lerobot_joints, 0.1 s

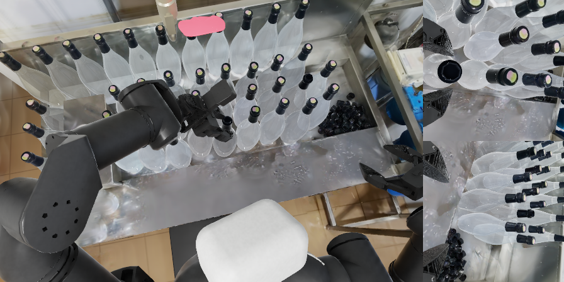R joints 23 -25 -71 -151 4 74 97, 266 -441 198, 74 32 -59, 40 -92 0, 92. L joints 34 166 34 -109 119 14 -23, 430 -49 174, 8 -56 -82, -97 -22 5, 53. Camera 157 47 944, 29 -5 -96, -16 -99 0
{"right_j1.pos": 22.8, "right_j2.pos": -24.7, "right_j3.pos": -71.1, "right_j4.pos": -151.3, "right_j5.pos": 4.2, "right_j6.pos": 74.2, "right_j7.pos": 97.5, "right_grip.pos": 100, "left_j1.pos": 33.7, "left_j2.pos": 165.7, "left_j3.pos": 34.2, "left_j4.pos": -109.1, "left_j5.pos": 119.1, "left_j6.pos": 14.1, "left_j7.pos": -22.7, "left_grip.pos": 57}

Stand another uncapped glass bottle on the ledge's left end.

{"right_j1.pos": 22.8, "right_j2.pos": -24.7, "right_j3.pos": -71.1, "right_j4.pos": -151.3, "right_j5.pos": 4.2, "right_j6.pos": 74.2, "right_j7.pos": 97.5, "right_grip.pos": 100, "left_j1.pos": 35.2, "left_j2.pos": 164.1, "left_j3.pos": 35.8, "left_j4.pos": -108.7, "left_j5.pos": 118.2, "left_j6.pos": 15.2, "left_j7.pos": -22.3, "left_grip.pos": 11}
